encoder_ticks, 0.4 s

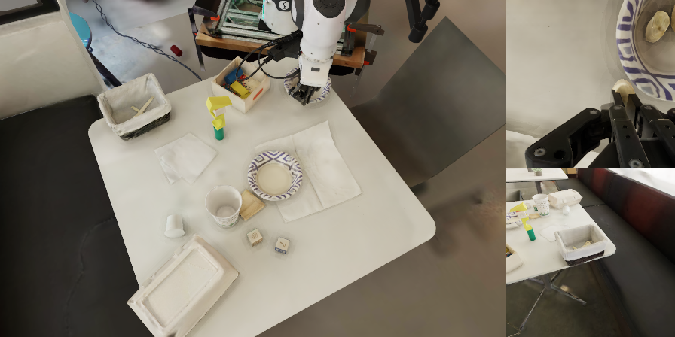R joints 28 3 -10 -156 0 157 -30, 374 121 66, -3 -2 -100, -74 67 1, 11. Camera 1040 103 890, -44 -9 -89, -20 98 0
2366,2085,1937,276,2046,3836,1705,11

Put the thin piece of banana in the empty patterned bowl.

2393,2008,1970,146,2019,3913,1720,11
